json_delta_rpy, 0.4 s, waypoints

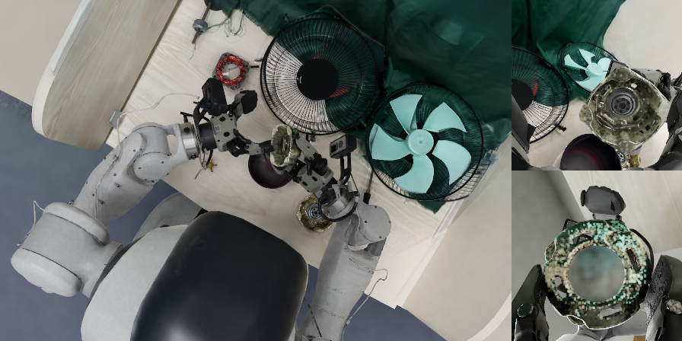R 340 -6 249, 33 93 15, -41 28 -87, 90. L 363 54 288, 67 -75 -3, -64 -59 48, 120. Camera 218 6 1387, 4 2 -100, 45 -89 0

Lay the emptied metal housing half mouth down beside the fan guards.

{"right": {"position": {"x": -25.4, "y": -30.9, "z": -26.9}, "rotation": {"roll": -9.7, "pitch": -14.6, "yaw": -1.4}, "grip": 0.41}, "left": {"position": {"x": 29.3, "y": 5.3, "z": -2.5}, "rotation": {"roll": 0.0, "pitch": -0.2, "yaw": 0.0}}}
